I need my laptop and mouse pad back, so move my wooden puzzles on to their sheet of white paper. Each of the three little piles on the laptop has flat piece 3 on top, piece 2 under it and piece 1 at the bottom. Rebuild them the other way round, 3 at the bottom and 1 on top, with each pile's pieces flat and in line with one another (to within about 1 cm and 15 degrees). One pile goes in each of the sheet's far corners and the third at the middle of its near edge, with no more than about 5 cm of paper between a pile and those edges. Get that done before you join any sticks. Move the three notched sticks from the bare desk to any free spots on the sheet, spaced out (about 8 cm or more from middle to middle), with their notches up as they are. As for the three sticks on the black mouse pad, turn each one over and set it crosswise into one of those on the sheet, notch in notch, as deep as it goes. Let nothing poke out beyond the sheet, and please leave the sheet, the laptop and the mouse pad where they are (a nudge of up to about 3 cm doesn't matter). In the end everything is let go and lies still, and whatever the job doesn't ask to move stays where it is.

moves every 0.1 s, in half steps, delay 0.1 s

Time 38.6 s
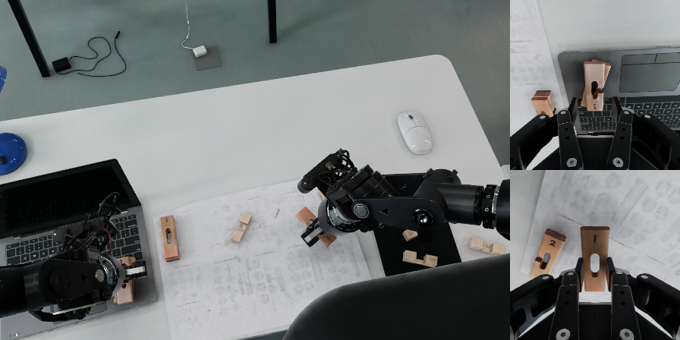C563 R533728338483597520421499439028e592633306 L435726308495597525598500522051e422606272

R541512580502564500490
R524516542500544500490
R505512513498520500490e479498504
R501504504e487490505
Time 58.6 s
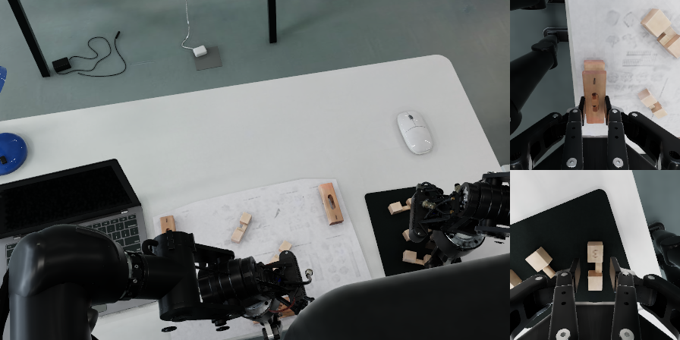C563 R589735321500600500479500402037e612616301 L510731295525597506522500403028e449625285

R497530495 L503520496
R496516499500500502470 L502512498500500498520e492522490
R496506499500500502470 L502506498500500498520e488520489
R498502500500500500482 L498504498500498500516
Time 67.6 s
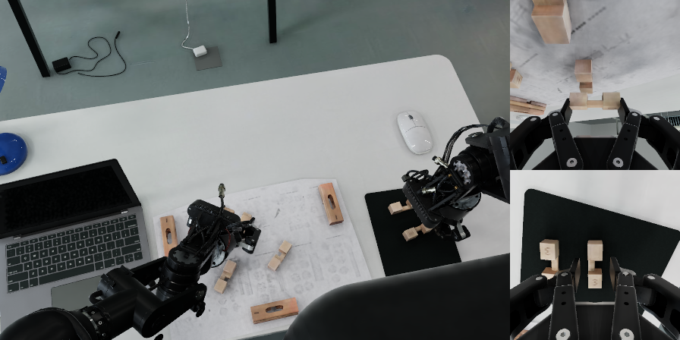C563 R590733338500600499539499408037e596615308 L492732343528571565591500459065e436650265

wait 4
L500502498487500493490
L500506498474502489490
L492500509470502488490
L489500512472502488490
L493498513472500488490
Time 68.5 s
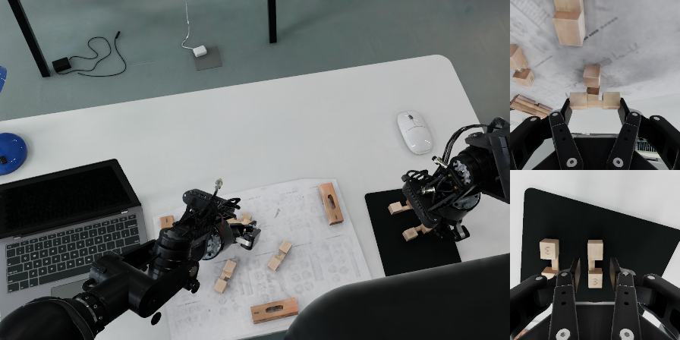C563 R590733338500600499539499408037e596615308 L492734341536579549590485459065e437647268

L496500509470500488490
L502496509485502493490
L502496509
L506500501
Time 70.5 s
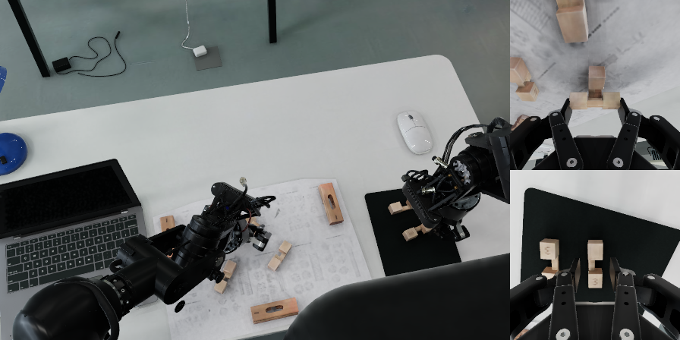C563 R590733338500600499539499408037e596615308 L497736340526585545587500450065e443646272

L495514495507500495490
L493512496514498493490
L489510494520498490490
L490512490521498488490
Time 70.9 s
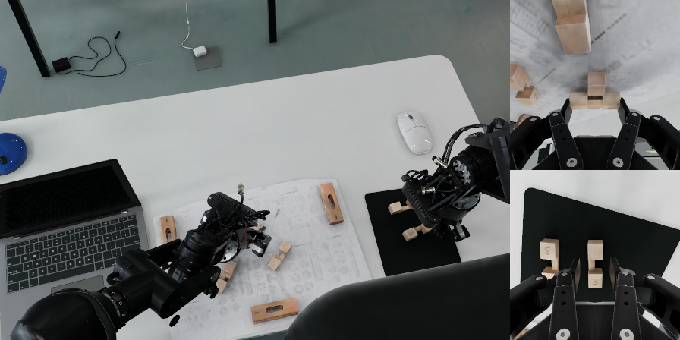C563 R590733338500600499539499408037e596615308 L497737340530579553587500450065e442649270

L488516487521498488490
L500500500500500500490
L500500500500500500490
hold
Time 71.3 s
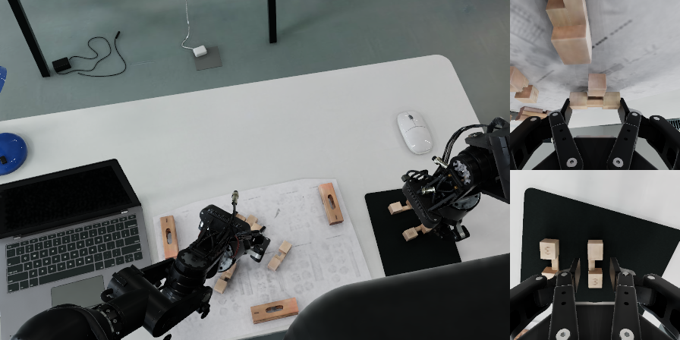C563 R590733338500600499539499408037e596615308 L498736341535571561587500450065e440651266

L493506496
L492502500
L494502501
L496502501
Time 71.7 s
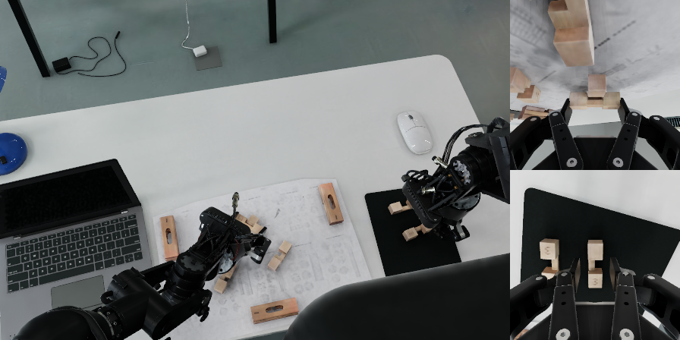C563 R590733338500600499539499408037e596615308 L498737340536570562587500450065e440652265

L496502501
L496502501498500502490
L496500501495500503490
L498500502493500505490
L498498502493500505490
L504494503491500502490
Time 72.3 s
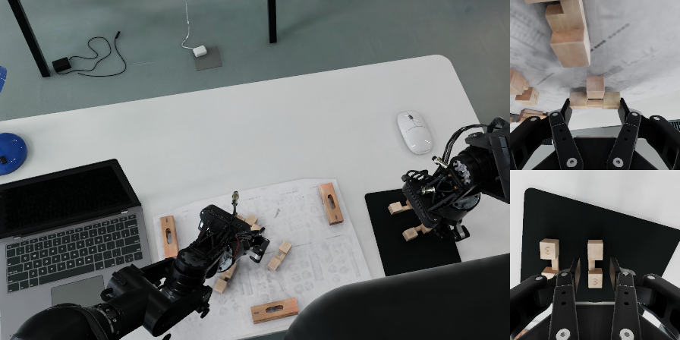C563 R590733338500600499539499408037e596615308 L497737340534573559587501450065e440651266

L507492505489500502490
L507492505489500504490
L507490505489500504490
L507490505489502504490
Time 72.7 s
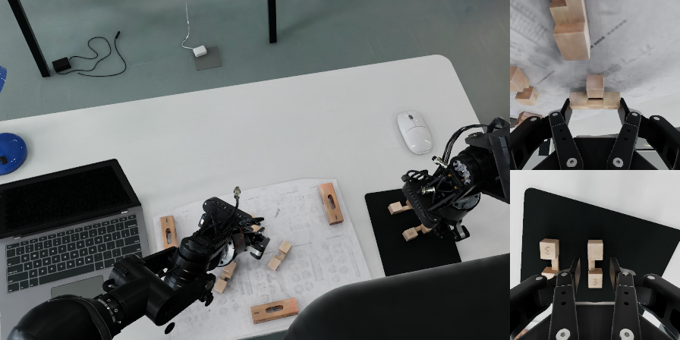C563 R590733338500600499539499408037e596615308 L497737340531579554587499451065e441649269

L507492507489502504490
L505492507489500504490
L507490505489500504490
L507490505489502504490
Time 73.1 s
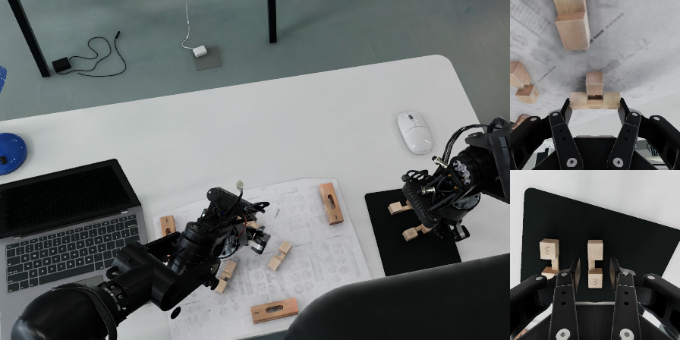C563 R590733338500600499539499408037e596615308 L497737340528584546587498451065e443647272

L507490505489502504490
L507490505491500504490
L509490506491500504490
L505484503496502501490
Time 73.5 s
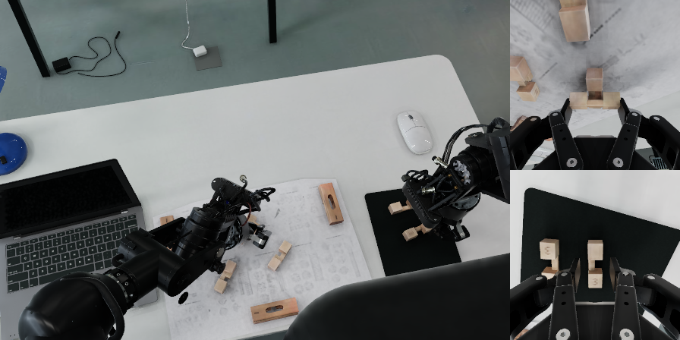C563 R590733338500600499539499408037e596615308 L497736340525588540587497451065e445645274

L504476503502502498490
L491480492514498493490
L480486486525498489490
L471496472525498489490
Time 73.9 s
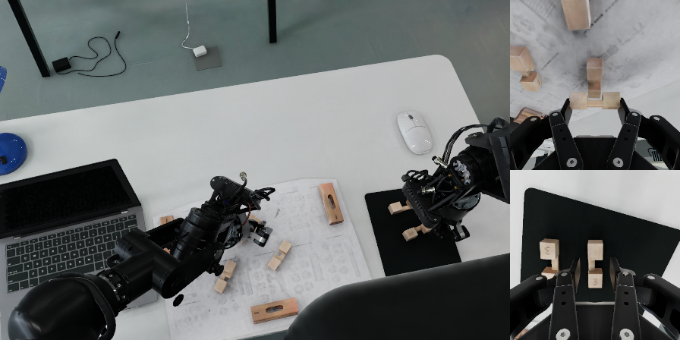C563 R590733338500600499539499408037e596615308 L497732341528584546587498451065e441645272

L467498469523496488490
L473498474520496490490
L474502476518498493490
L487502483509500496490
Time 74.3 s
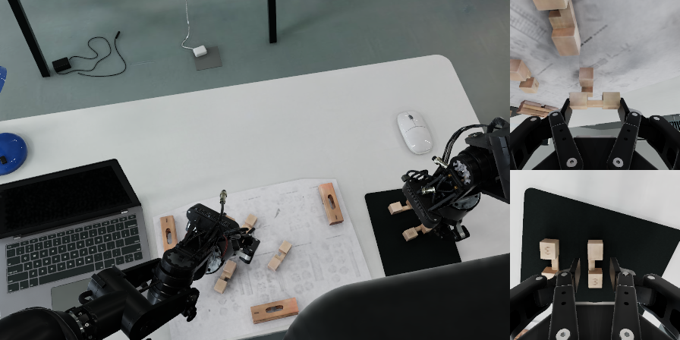C563 R590733338500600499539499408037e596615308 L491731337533572561588501452065e432647264

L496504491
hold
L504498499
L504498499
L504498499
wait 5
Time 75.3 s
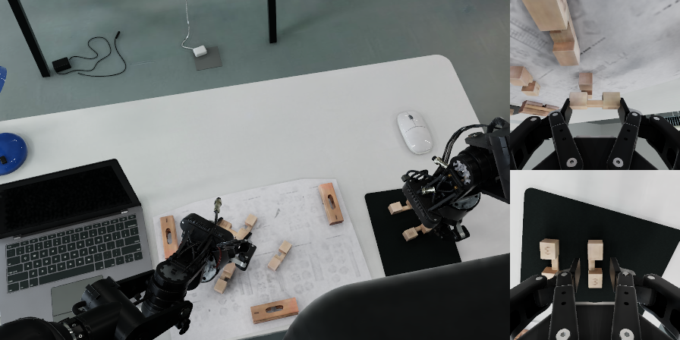C563 R590733338500600499539499408037e596615308 L490731335533571562588500452065e430648262

L505498505496500501490
L511500506493500505490
L514496511493502505490
L514498511493502503490
L512498513493500503490
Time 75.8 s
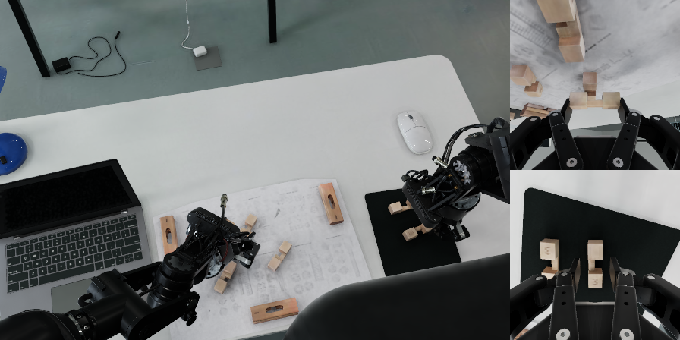C563 R590733338500600499539499408037e596615308 L492731336532575558588500452065e432647264

L513498509493500505490
L515498509493502505490
L514498511493502505490
L512498511493502505490
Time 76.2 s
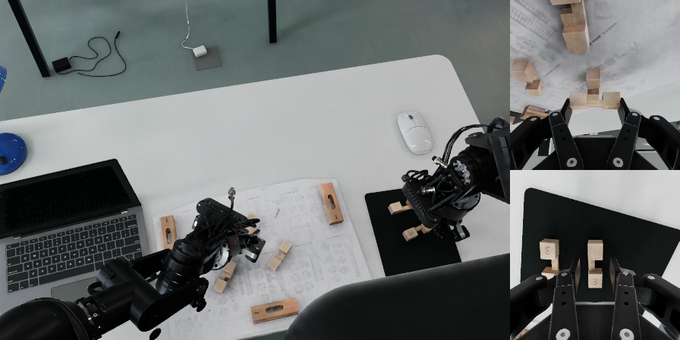C563 R590733338500600499539499408037e596615308 L495732337530579553587500451065e435646267

L514496511493502505490
L514498511493502505490
L516498511493500503490
L515498509493500503490
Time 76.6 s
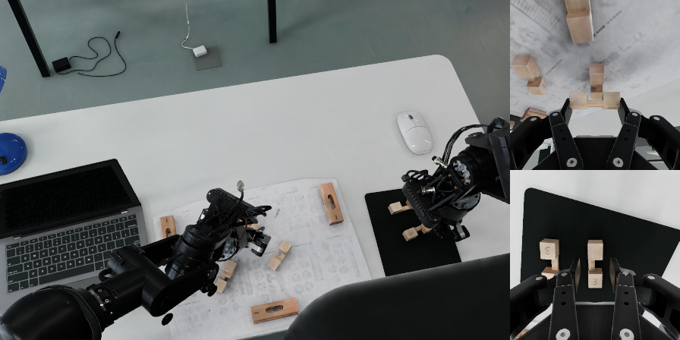C563 R590733338500600499539499408037e596615308 L497732339528583548587500450065e439645271

L515498509493502505490
L514498511493502505490
L511500508
L505502505
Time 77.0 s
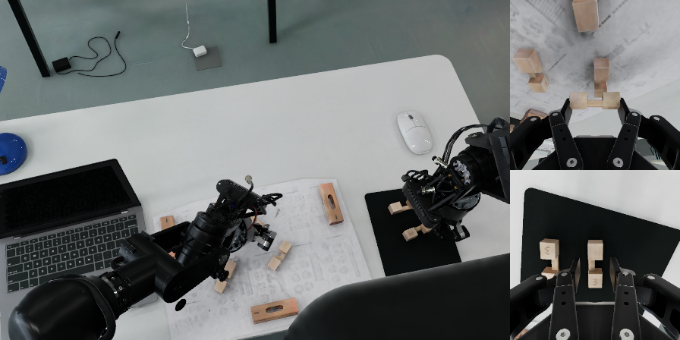C563 R590733338500600499539499408037e596615308 L499732340526586544586500449065e443644274

L500506502
L498506502
L498506500
L498506498
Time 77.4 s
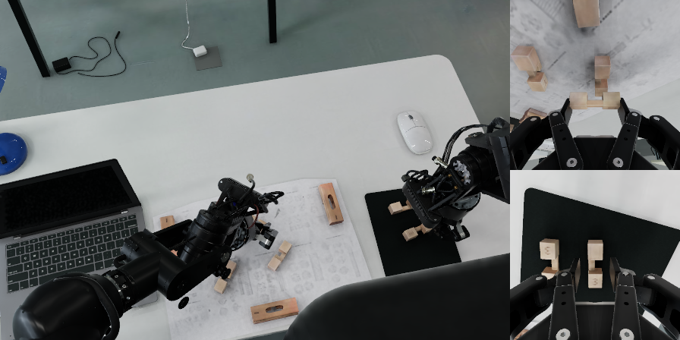C563 R590733338500600499539499408037e596615308 L500732340526586544586500449065e444644274

L498506498
L498506498
L500506500
L500508500
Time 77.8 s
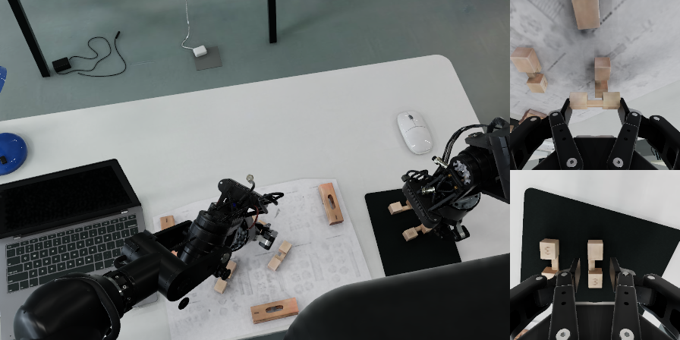C563 R590733338500600499539499408037e596615308 L500733340526586544586500449065e444645274

L498506498
L498506498
L498506498
L498508500
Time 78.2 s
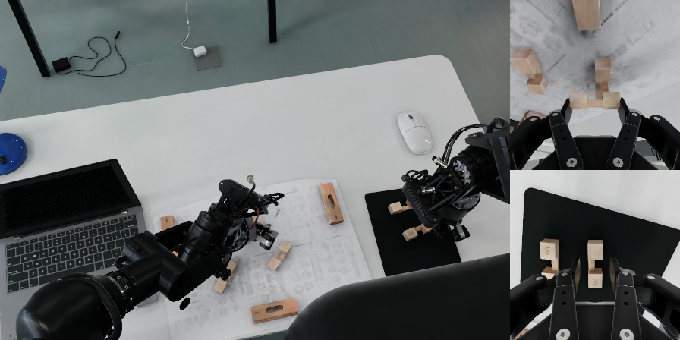C563 R590733338500600499539499408037e596615308 L500733340526586544586500449065e444645274

L498508500
L498506498
L498506498
L498506498
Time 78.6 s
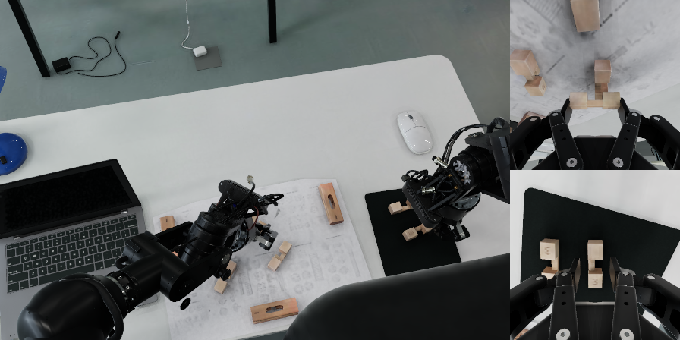C563 R590733338500600499539499408037e596615308 L500734340526586544586500449065e445645274

L500500500
hold
hold
hold
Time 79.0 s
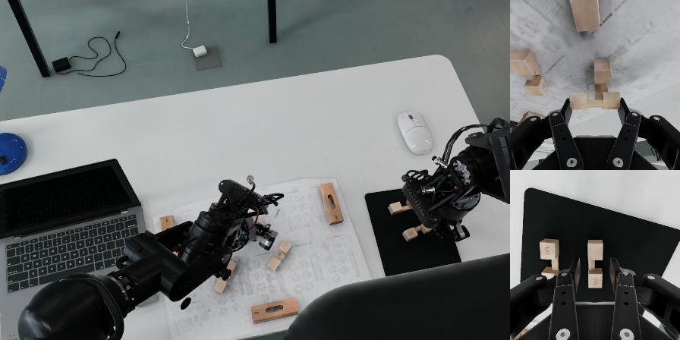C563 R590733338500600499539499408037e596615308 L500734341526586544586500449065e445645274

hold
L500496500
L500492500
L495494503498500491490
L487498505493500486490
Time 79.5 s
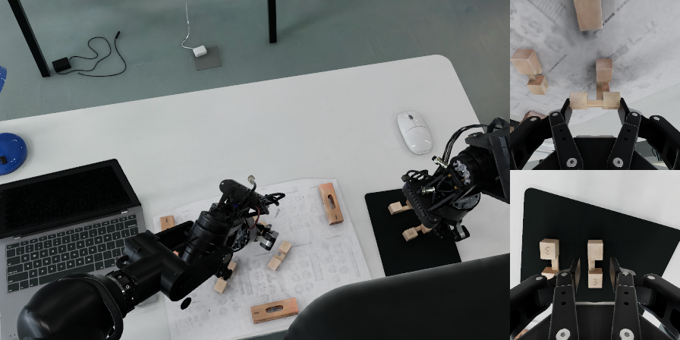C563 R590733338500600499539499408037e596615308 L501733340527586543586498449065e445645274

L478500510492498488490
L480498510492498488490
L482498509493498484490
L480498510495498487490
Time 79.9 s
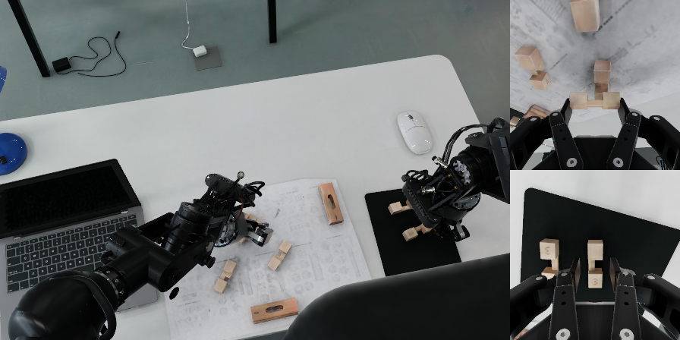C563 R590733338500600499539499408037e596615308 L499733340537585537585486449065e443644274

L478500510492498488490
L480500508491498486490
L482500507492498488490
L491502504497500495490
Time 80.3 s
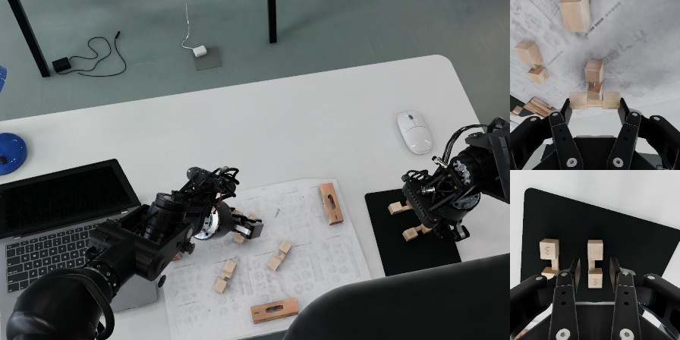C563 R590733338500600499539499408037e596615308 L496733341545583532583474451065e443643274

L497504504
L502504500
L504504499
L505504497
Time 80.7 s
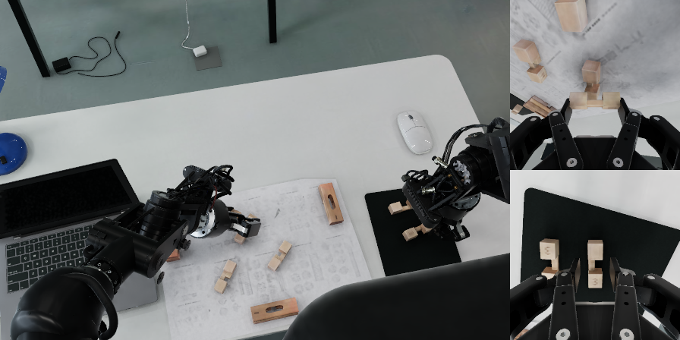C563 R590733338500600499539499408037e596615308 L495734342546583531583473451065e443643275

L507504493
L507504493
L507504495
L507502495503504505490
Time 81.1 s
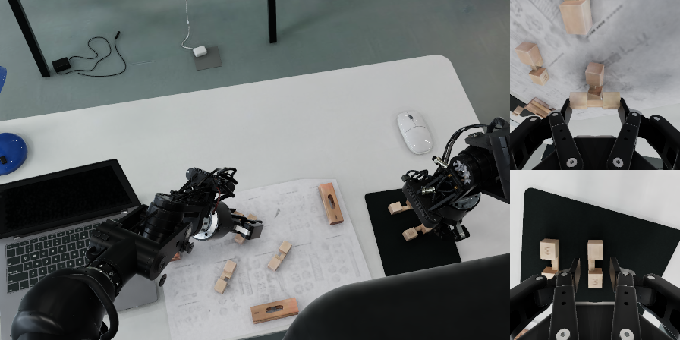C563 R590733338500600499539499408037e596615308 L496734341546583531583473451065e443644274

L507502495508508510490
L507502495510508512490
L505500497509506514490
L507500495510508512490
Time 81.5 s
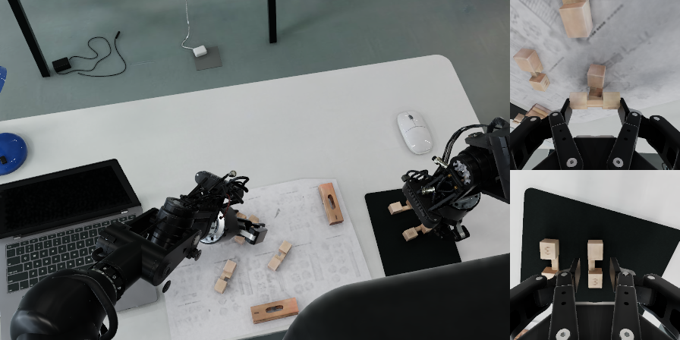C563 R590733338500600499539499408037e596615308 L498735340541585534582482446065e443644274

L505500495508508512490
L500502498508504512490
L502504498510504512490
L505506497510504512490
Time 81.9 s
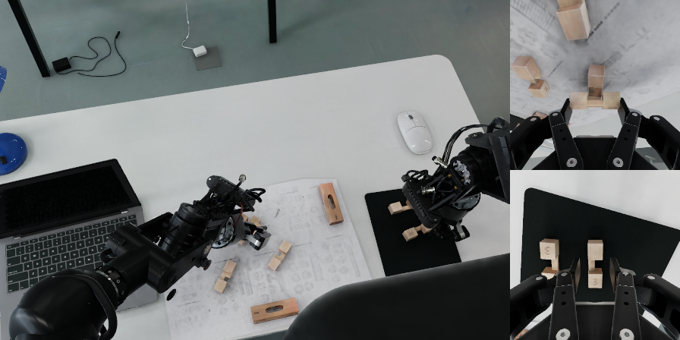C563 R590733338500600499539499408037e596615308 L498735340535586538581493442065e443643274

L505508493508504512490
L505508495507502504490
L503510495507502497490
L497514493505500495490
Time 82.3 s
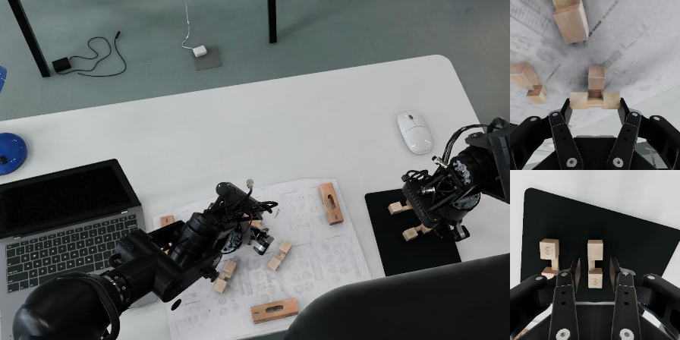C563 R590733338500600499539499408037e596615308 L499736339531585543580500440065e444645274

L495516493505500495490
L491514494512500490490
L491512494519500485490
L488514489519498485490
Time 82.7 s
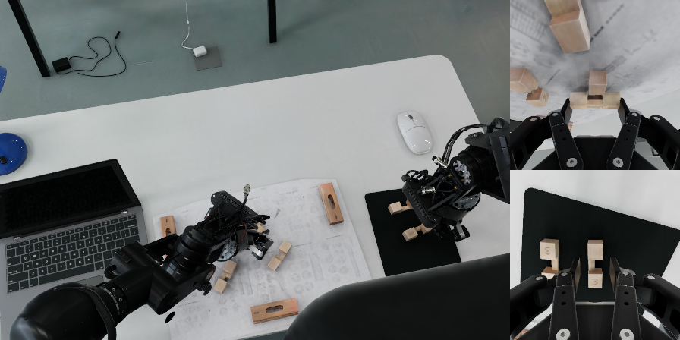C563 R590733338500600499539499408037e596615308 L500737340537579550580500440065e442647271

L491516486519498485490
L492512490510500492490
L492512490
L494504499
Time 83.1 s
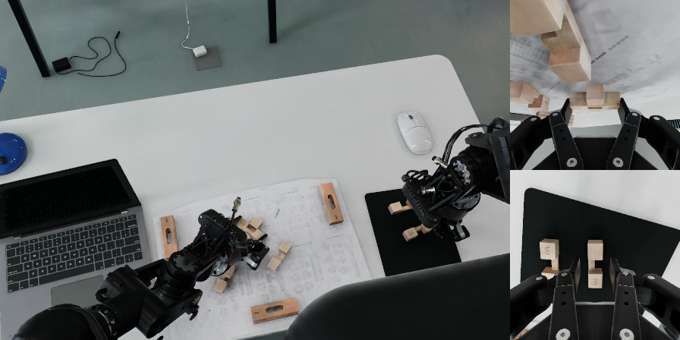C563 R590733338500600499539499408037e596615308 L499739338543570557580500440065e440651266

L494502499
L494502499
L496502499
hold
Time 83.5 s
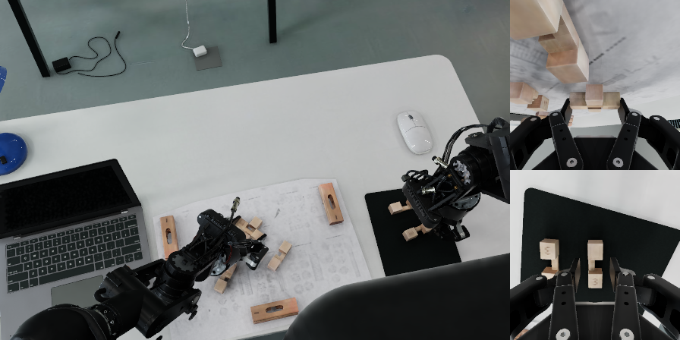C563 R590733338500600499539499408037e596615308 L499739338543570557580500440065e440651266

hold
R500518498502502500500 L498502500500500500517
R500536498 L498502500500500500517
R501538496 L500500500500500500514
